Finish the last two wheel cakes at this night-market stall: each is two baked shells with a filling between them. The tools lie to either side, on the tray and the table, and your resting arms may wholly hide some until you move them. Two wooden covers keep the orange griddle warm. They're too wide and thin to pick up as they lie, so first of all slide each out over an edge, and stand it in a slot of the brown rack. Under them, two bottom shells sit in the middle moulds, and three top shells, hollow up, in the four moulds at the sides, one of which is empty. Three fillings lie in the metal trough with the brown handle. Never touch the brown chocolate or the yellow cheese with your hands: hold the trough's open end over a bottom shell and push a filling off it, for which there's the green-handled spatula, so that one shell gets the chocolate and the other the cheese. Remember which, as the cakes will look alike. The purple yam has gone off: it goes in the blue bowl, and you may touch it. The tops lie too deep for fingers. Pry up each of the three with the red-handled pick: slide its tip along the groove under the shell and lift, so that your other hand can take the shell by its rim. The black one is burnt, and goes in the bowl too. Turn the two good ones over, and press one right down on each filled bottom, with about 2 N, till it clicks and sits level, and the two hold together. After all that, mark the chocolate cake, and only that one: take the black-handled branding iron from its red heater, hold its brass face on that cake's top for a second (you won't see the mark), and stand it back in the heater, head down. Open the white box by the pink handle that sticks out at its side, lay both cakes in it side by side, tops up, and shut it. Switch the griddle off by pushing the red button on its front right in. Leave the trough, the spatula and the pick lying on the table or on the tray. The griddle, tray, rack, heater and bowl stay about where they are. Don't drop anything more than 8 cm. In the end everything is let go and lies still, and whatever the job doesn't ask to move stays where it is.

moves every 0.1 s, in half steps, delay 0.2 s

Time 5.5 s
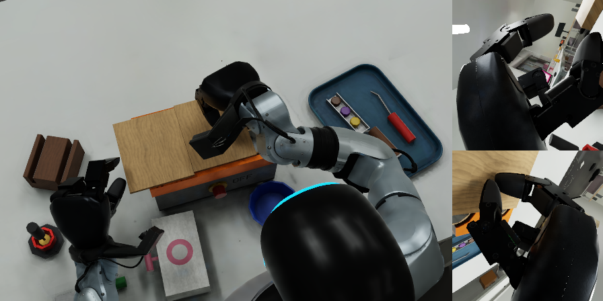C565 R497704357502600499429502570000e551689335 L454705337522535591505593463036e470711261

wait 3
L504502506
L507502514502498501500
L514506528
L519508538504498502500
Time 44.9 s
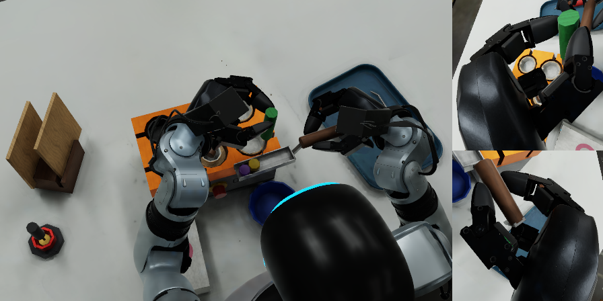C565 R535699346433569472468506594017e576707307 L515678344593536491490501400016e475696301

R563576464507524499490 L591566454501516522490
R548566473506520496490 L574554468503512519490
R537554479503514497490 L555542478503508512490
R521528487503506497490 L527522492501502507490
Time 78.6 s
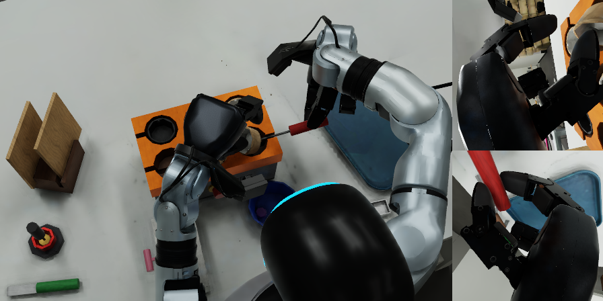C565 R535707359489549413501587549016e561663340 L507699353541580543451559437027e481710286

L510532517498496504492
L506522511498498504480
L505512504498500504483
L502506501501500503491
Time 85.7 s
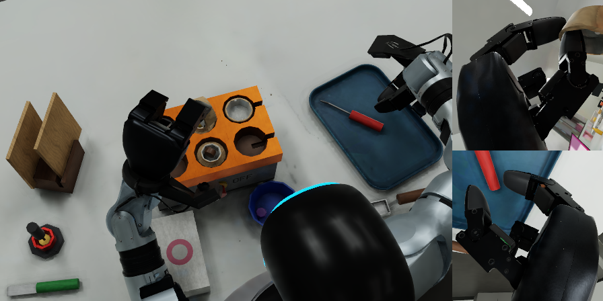C565 R570719376449579465536556574030e582670330 L490671348549511587469595505002e474709284

R374422470526472561515
R374416470527472564518
R376414469529474564515
R376414469529474564515
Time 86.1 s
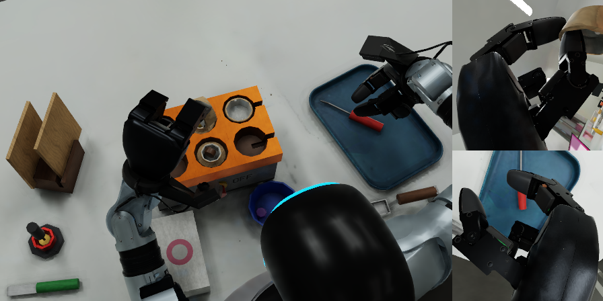C565 R554710370433566466511554583042e588667325 L490671348549511587469595505002e474709284

R378412470530474563512
R382412470530476563510
R384414466528476562507e492540509
R387414465528476562506e484552517
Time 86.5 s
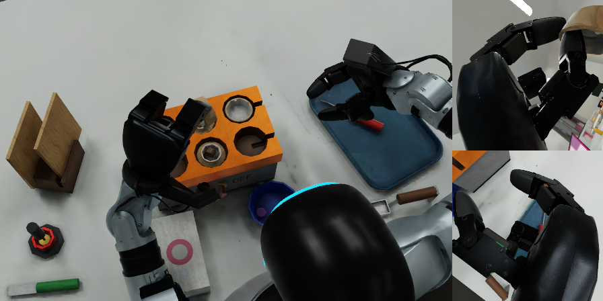C565 R535699365418545463482540590052e590667323 L490671348549511587469595505002e474709284

R392410467531476561506
R396408469533478560505
R397414467532478559505
R418426474527482548505
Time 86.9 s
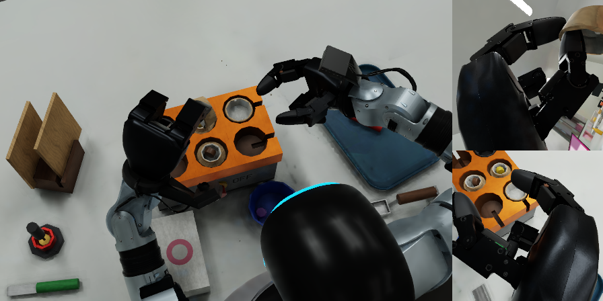C565 R514688358412519456459518589054e586676326 L490671348549511587469595505002e474709284

R441446480522486535505
R473466493516494520505
R488476497511498511505
R498482499507498505500
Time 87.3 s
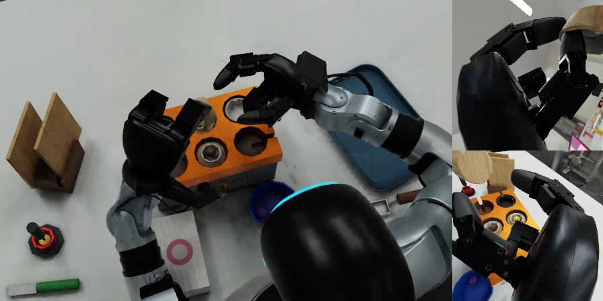C565 R500679354414502448448495586054e578684330 L490671348549511587469595505002e474709284

R499482497505498504500
R497482497505498504500
R497484497504498506500
R499486497504498506500
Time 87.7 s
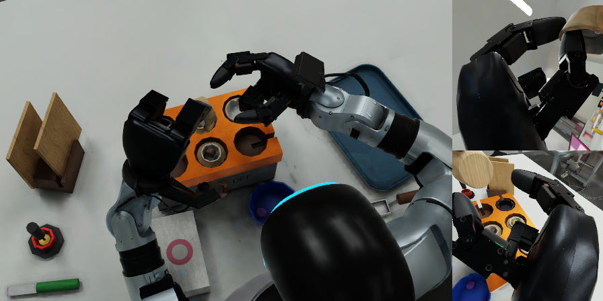C565 R500678354414502449449493585055e577685330 L490671348549511587469595505002e474709284

R499488497
R501492498
R501496498
hold
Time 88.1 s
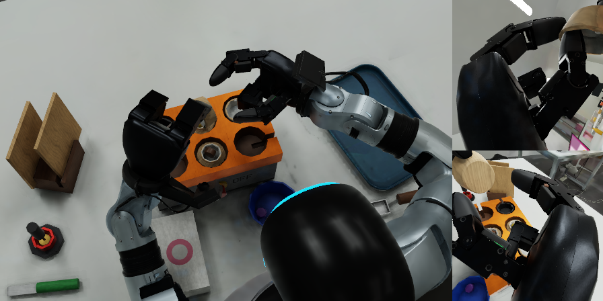C565 R499676354415501448448491585055e577685330 L490671348549511587469595505002e474709284

hold
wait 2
R493502495497500497500
R485502489496500494500
R478504484495498491500
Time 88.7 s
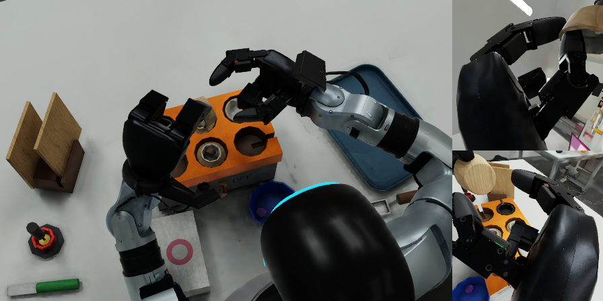C565 R499676354415501448448490585055e577685331 L490671348549511587469595505002e474709284

R477506482494498493500
R480508485494498493500
R485508489495498496500
R485508489495500496495
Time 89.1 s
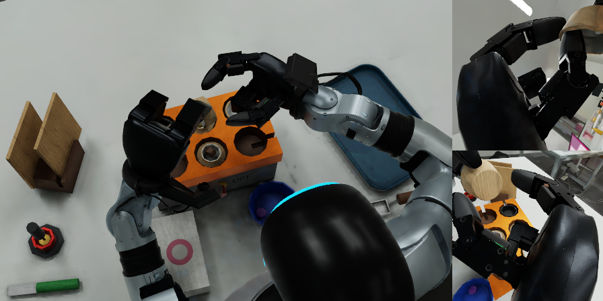C565 R496675351415503447447491585055e575684332 L490671348549511587469595505002e474709284

R485506489496500498495
R483504489
R487506490
R492506494499498497476
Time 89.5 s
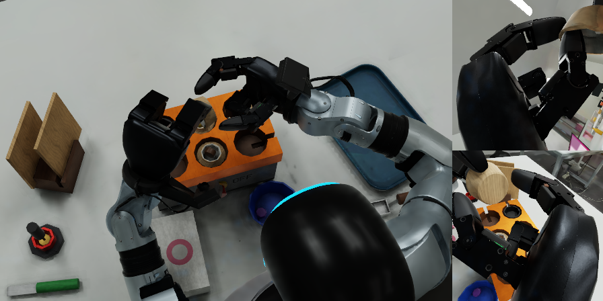C565 R494676350415503448447493585055e574685332 L490671348549511587469595505002e474709284

R495506496499498497476
R497506497497500497483
R497506497496500498492
R497506497496498498492
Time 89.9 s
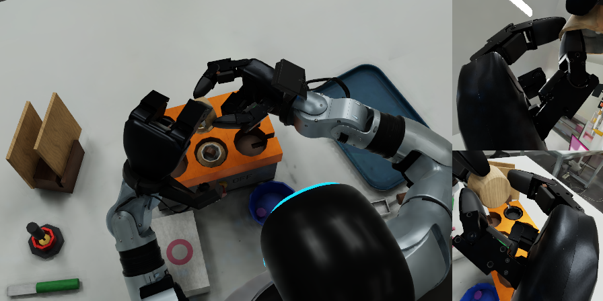C565 R493676349415503448448493585041e573685333 L490671348549511586469595506002e474709284

R497506497499498497492
R497506497
R499504497
R499504497
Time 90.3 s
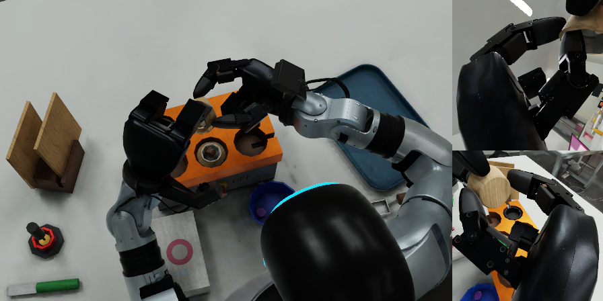C565 R493676349415504448448493585041e573685333 L490671348549511586469595505002e474709284

R499504497
R499502497
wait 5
L500498500500500500517
L500498500500500500517
L500498500500500500512
L500496500502500501509
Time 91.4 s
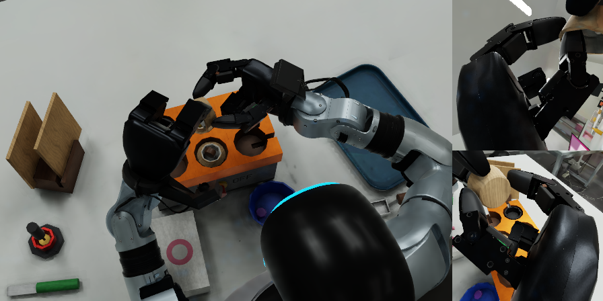C565 R492676349415504448447494585041e573685333 L490672348549512586469595505004e474709283

L495496496502500501507
L490498493502500501506
L478498484500500500505
R502498505 L470498479501502498505
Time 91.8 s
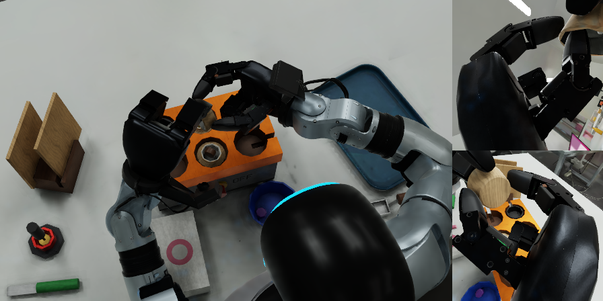C565 R492677348416504447446494584041e573685333 L489672348548512587468595504010e473709283

R502498505 L451500466501502498505
R502498505 L442504458500502500505
R502498505 L457506469
L481502483
